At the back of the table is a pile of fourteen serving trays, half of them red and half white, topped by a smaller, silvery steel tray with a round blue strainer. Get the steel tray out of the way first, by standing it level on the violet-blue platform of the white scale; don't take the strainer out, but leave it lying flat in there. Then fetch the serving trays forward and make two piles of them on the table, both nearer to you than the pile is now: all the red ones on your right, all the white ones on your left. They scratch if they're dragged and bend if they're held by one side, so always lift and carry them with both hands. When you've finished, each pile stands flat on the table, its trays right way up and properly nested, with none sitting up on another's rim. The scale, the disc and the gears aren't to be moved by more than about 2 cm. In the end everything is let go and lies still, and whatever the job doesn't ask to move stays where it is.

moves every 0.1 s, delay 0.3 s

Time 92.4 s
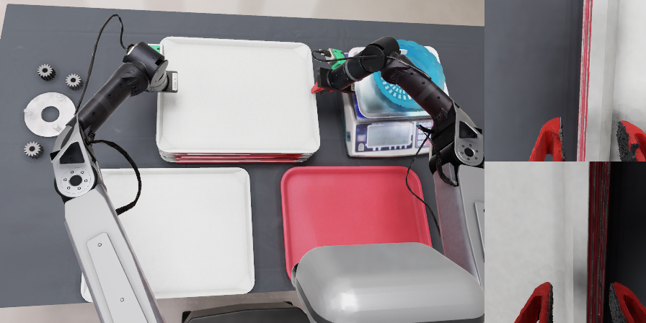C573 R580720363473596508596527501024 L471721360498596527600501503024

R497503498 L501503499
R496503498 L501503500
R496503498 L501503500
R496503499 L501503500
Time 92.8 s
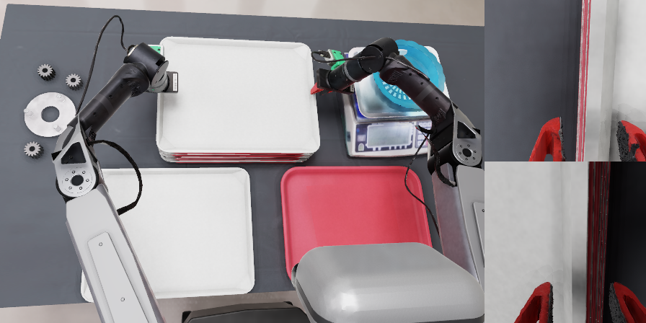C573 R581722363473596507596527501024 L471722360499596527600501503024

R497502499 L501503499
R496502499 L501503499
R496502499 L501502500
R496503499 L501502500
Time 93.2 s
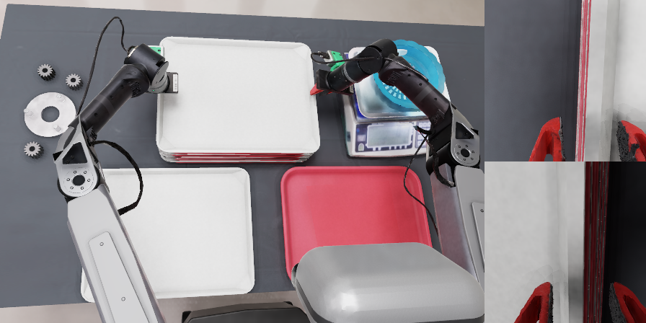C573 R581723363473596507596527501024 L471723360499596527600500503024

R496503499 L501502500
R496502499
R496500499
R496499499
